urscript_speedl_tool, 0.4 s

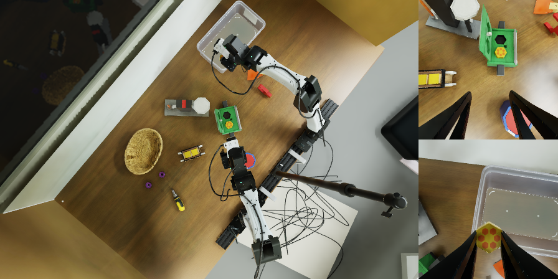R 69 1267 440, -41 87 28, 54 -1 84, 33. L 94 1276 30, -16 82 54, 96 0 28, 57. Camera 1424, 0 100 6, 100 0 0

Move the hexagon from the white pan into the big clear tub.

speedl(in_tool([0.054, 0.094, 0.054, -0.06, 0.06, 0.07]), a=5) # right
rq_move(255) # right
speedl(in_tool([0.000, 0.000, 0.000, 0.00, 0.00, 0.00]), a=5) # left
rq_move(97) # left
